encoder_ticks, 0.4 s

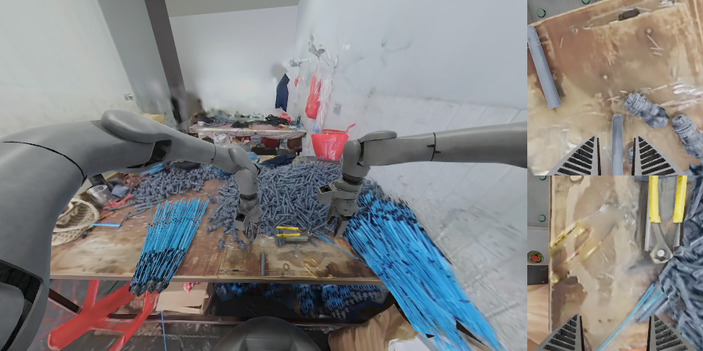R joints 62 -60 -123 -120 24 -50 64, 460 -251 160, 0 -1 -100, 100 5 0, 60. L joints -49 24 125 -81 21 -46 -46, 491 94 57, 0 0 -100, 28 96 0, 32. Base. Camera 42 28 662, 85 2 -52, 2 -100 1
2759,1366,650,686,2319,1476,2771,60,1492,2321,3469,1131,2286,1520,1530,32,0,0,2048

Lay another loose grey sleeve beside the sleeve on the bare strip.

2759,1366,650,686,2319,1476,2771,62,1499,2318,3468,1135,2296,1517,1536,33,0,0,2048
